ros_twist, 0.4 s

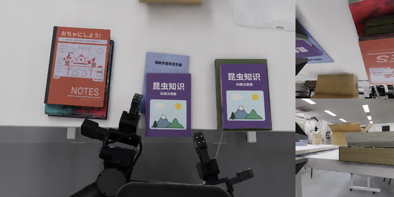R 277 -116 20, 94 34 -8, -7 -3 -100, 31. L 369 84 56, 85 -16 -50, 49 -9 87, 31. Camera 138 31 1152, 22 2 -98, 9 -100 0

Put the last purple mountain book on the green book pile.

right_twist: {linear: {x: 0.001, y: 0.084, z: -0.017}, angular: {x: 0.06, y: -0.17, z: -0.01}}
right_gripper: {position: 0.031}
left_twist: {linear: {x: 0.030, y: 0.007, z: 0.004}, angular: {x: 0.00, y: 0.00, z: 0.01}}
left_gripper: {position: 0.032}
